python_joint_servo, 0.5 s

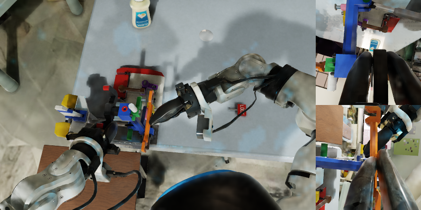R joints -90 -64 86 18 -26 -63 -25, 262 -11 177, -6 98 -21, 3 21 98, 8. L joints -106 91 -100 -38 58 -12 -21, 287 86 148, 62 -46 -64, 41 88 -23, 12. Camera 111 33 661, 33 -11 -94, -32 -95 0
right.servo_j([-1.562, -1.120, 1.506, 0.314, -0.445, -1.104, -0.443])
right.gripper.move(0.008)
left.servo_j([-1.844, 1.587, -1.737, -0.660, 1.006, -0.214, -0.370])
left.gripper.move(0.012)

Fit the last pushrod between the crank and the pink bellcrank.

right.servo_j([-1.586, -1.098, 1.533, 0.315, -0.462, -1.111, -0.452])
right.gripper.move(0.000)
left.gripper.move(0.000)
